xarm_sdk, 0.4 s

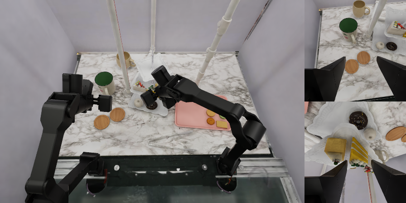R 332 26 183, 51 38 -77, -59 81 0, 47. L 239 280 256, 61 -6 -79, -11 -99 0, 62. Camera -106 44 850, 49 -1 -87, -1 -100 0
right.set_servo_cartesian([331.7, 26.3, 183.5, -179.8, 39.4, -143.5])
right.set_gripper_position(468)
left.set_servo_cartesian([239.2, 280.4, 256.3, -179.9, -37.5, -6.3])
left.set_gripper_position(613)

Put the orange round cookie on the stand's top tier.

right.set_servo_cartesian([308.8, 8.1, 205.7, -180.3, 39.0, -144.1])
right.set_gripper_position(469)
left.set_servo_cartesian([239.2, 280.4, 256.0, -179.9, -37.5, -6.3])
